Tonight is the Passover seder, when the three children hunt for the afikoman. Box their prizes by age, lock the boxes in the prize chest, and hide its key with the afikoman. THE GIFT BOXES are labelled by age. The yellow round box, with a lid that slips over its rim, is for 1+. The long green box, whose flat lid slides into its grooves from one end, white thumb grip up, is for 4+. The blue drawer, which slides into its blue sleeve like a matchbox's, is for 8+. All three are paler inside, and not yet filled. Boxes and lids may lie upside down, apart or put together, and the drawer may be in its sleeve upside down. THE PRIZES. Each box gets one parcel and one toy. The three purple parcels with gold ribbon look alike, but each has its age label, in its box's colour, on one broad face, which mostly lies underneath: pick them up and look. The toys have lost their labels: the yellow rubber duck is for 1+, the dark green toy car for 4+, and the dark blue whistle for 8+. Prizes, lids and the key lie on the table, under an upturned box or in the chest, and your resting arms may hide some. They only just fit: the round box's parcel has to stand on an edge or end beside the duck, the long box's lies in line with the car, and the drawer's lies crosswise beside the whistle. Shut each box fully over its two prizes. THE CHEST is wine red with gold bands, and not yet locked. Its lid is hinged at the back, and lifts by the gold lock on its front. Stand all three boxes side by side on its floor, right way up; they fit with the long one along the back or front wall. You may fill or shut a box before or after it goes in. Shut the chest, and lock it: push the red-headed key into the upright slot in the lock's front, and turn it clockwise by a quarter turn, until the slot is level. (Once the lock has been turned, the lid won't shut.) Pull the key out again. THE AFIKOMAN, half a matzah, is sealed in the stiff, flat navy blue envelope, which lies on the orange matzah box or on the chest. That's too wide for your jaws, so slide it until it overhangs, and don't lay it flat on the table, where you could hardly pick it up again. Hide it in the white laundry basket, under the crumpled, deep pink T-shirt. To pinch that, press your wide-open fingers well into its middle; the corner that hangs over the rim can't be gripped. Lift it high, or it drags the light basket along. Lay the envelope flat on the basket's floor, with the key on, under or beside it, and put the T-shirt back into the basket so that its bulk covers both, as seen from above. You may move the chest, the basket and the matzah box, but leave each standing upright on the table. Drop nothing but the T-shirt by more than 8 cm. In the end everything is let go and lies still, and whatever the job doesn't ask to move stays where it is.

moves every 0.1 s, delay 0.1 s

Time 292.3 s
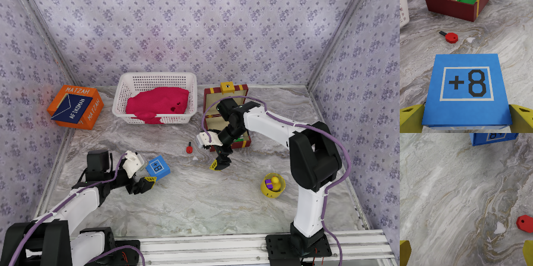C555 R513688354442578478464499593092 L463691342572550548556499417067

R592518505505521478500 L507465508485486507490
R594518503503520478500 L509452512483483509490
R595518500501519477500 L513444519483477511490
R596518495499518477500 L512445524482472513490
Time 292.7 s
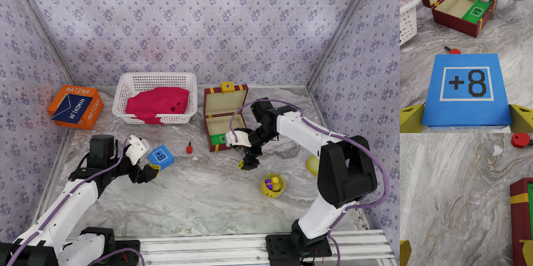C555 R538689356450586495485496599092 L467678345568555549560496420067

R597518490496517477500 L519456532482465514490
R597518488494516477500 L523469542482459515490
R596517487492516477500 L531487550486454515490
R595517485490516478500 L535495556491450515490
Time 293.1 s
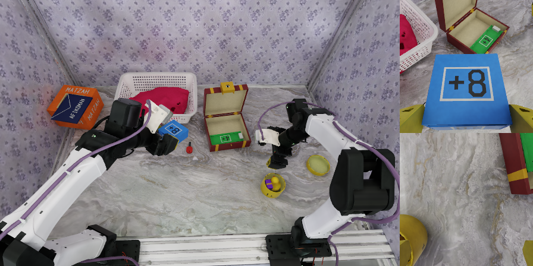C555 R571689359467594509510494599092 L483652357552566554577492437067

R595514485488516478500 L539502561500449512490
R595512487487516479500 L542504565509449509490
R592511491487515481500 L542516562517453504490
R590515490485515483500 L543524561521456501490
